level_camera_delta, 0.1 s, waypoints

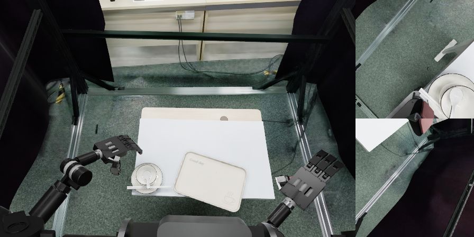R 534 1151 346, 4 36 93, 100 -2 -3, 117, tips -37 84 167, 68 210 227, 66 239 202, 64 257 170. L -308 1333 462, 70 58 -42, 10 -66 -74, 122, tips -35 -91 163, 70 -223 214, 65 -250 189, 63 -267 155. Camera 1524, 0 87 49, 100 0 0

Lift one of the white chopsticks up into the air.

Rt500500500i500500500r500500500 L511509487501500500500t501500501i501500500m499500500r499500500
